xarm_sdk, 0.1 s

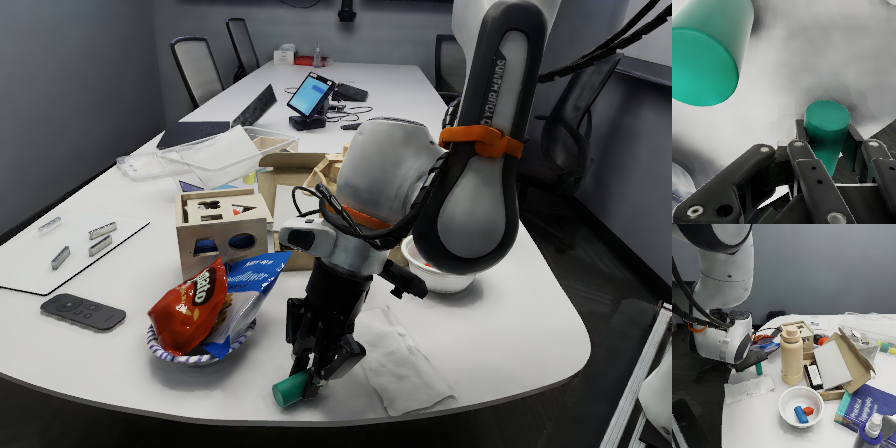R 387 263 19, 6 36 -93, -98 18 1, 29. Camera 71 569 457, 60 -67 -44, -73 -68 3
arm.set_servo_cartesian([387.5, 263.5, 18.6, 179.5, 21.2, -100.3])
arm.set_gripper_position(282)

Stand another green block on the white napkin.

arm.set_servo_cartesian([387.3, 263.0, 20.7, 179.9, 20.7, -100.1])
arm.set_gripper_position(0)
